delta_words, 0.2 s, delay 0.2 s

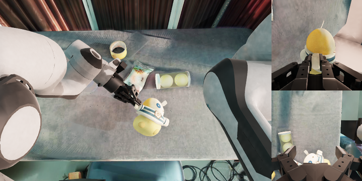R 242 544 213, 0 100 1, -3 1 -100, 85. L -15 742 266, 69 56 -45, 61 -79 -5, 16. Camera 871, -2 92 40, 100 2 0

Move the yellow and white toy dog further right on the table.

L right 76 down 5 away 13 ccw 2 tipleft 1 close 16
